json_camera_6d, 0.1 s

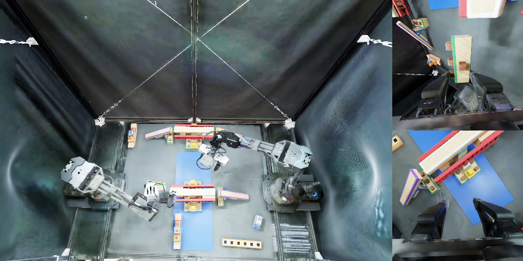R 64 189 1142, -25 77 59, -83 -48 29, 53. L -232 276 1106, -20 -27 94, -4 96 26, 43. Camera 1233, 1 -45 -89
{"right": {"position": [0.064, 0.189, 1.142], "rotation": [-0.502, 0.417, -0.758, -0.829, -0.481, 0.285], "gripper": 0.053}, "left": {"position": [-0.232, 0.276, 1.106], "rotation": [0.980, -0.015, 0.200, -0.039, 0.964, 0.264], "gripper": 0.043}}

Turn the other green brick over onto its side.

{"right": {"position": [-0.008, 0.171, 1.121], "rotation": [-0.648, 0.195, -0.736, -0.654, -0.637, 0.407], "gripper": 0.054}, "left": {"position": [-0.226, 0.222, 1.084], "rotation": [0.973, -0.131, 0.190, 0.009, 0.843, 0.538], "gripper": 0.000}}
